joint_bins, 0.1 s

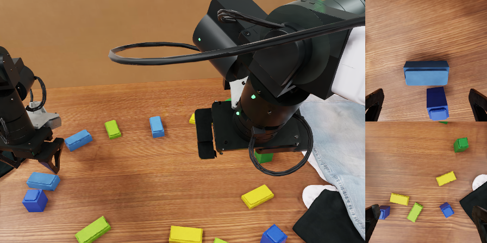R joints 34 70 69 -67 14 30, 243 -135 221, 43 0 -90, 1 -100 1, 93. L joints 4 117 88 -64 -1 18, 371 274 61, -5 0 -100, -25 -97 1, 93. Camera -56 -36 543, 75 -3 -66, -6 -100 -3

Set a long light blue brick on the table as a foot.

128 128 128 128 128 128 253 129 128 122 134 129 128 255
